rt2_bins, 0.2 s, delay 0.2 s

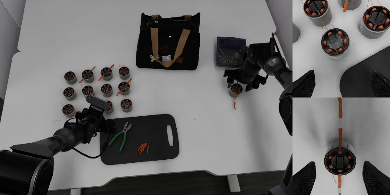R 427 -318 59, 1 0 -100, -33 -95 -1, 62. L 339 203 53, 51 -16 -84, -46 -88 -11, 72. Camera -3 56 897, 44 -2 -90, -7 -100 -1

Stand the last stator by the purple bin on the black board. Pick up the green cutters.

0 128 128 128 128 128 128 96 113 123 125 124 123 125 72
